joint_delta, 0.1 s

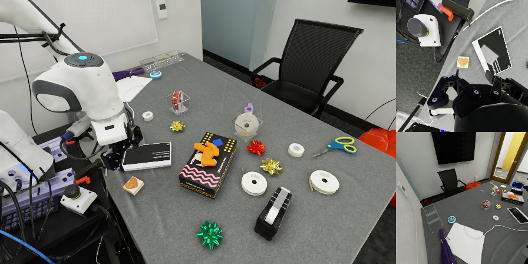R joints -9 -1 -32 -158 0 157 17, 292 -249 119, -2 2 -100, 87 49 -1, 80. Camera 258 -721 611, 40 61 -68, 81 -59 -5

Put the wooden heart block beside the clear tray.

R493512490474527551476499
